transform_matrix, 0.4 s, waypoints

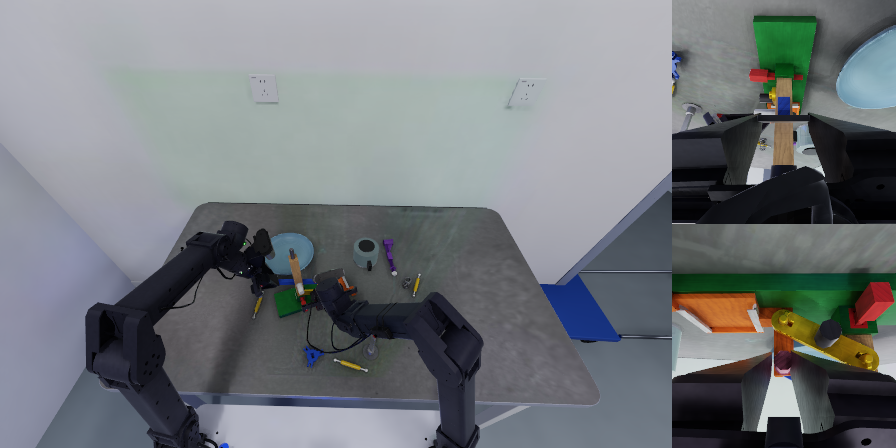R 391 8 75, 74 30 -61, -37 93 1, 13. L 374 156 161, 19 -51 -84, 93 37 -1, 40. Camera -75 -39 849, 70 1 -71, 2 -100 0
right matrix: -0.564 -0.371 0.737 0.391 -0.220 0.929 0.299 0.008 -0.796 0.007 -0.606 0.075; gripper: 0.013
left matrix: -0.313 0.930 0.194 0.374 0.776 0.368 -0.512 0.156 -0.547 -0.010 -0.837 0.161; gripper: 0.040

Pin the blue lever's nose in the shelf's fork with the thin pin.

right matrix: -0.567 -0.371 0.735 0.393 -0.228 0.929 0.292 0.008 -0.791 -0.002 -0.611 0.075; gripper: 0.000
left matrix: -0.317 0.928 0.197 0.375 0.775 0.373 -0.510 0.156 -0.547 -0.009 -0.837 0.161; gripper: 0.000
